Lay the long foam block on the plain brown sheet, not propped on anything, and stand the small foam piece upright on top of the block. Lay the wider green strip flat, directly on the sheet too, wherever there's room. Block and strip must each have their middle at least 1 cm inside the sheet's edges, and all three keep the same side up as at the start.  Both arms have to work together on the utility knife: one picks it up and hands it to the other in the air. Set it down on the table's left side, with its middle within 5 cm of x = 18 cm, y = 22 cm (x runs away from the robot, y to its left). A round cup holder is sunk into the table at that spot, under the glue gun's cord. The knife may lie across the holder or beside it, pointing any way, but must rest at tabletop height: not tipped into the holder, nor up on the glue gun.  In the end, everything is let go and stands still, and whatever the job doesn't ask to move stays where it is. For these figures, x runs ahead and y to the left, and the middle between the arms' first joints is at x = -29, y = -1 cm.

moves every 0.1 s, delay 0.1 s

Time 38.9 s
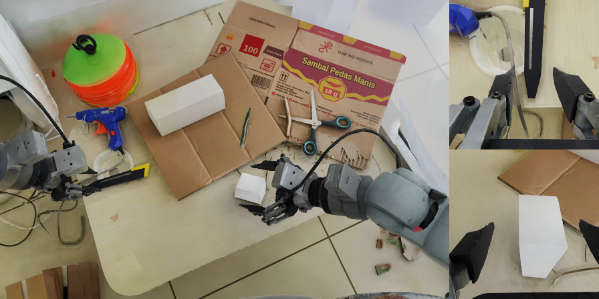C570 R510733317422558524530501595080e637667244 L438738320543589514531500405036e391600256

L496486498
L497488499
L497491499
L498492499
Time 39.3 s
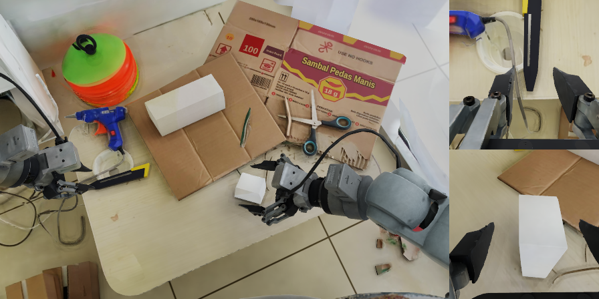C570 R510733317422558524530501595080e637667244 L437734320543589514531500405036e389597253

L498493499
L498494499
L498495499
L498495499
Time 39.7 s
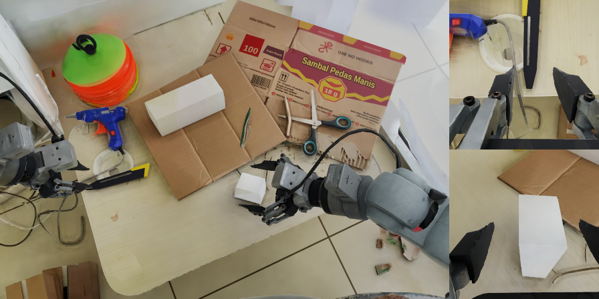C570 R510733317422558524530500595080e637667244 L436731319543589514531500405036e389595251

L498496499
L498498500
hold
hold
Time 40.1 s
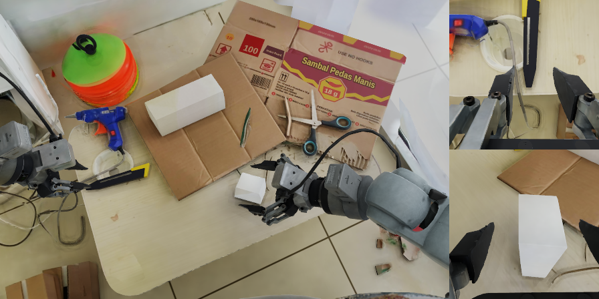C570 R510733317422558524530500595080e637667244 L436730319543589514531500405036e389595250

hold
R500500500500500500460
R500500500500500500460
R500500500500500500460
R500500500500500500460
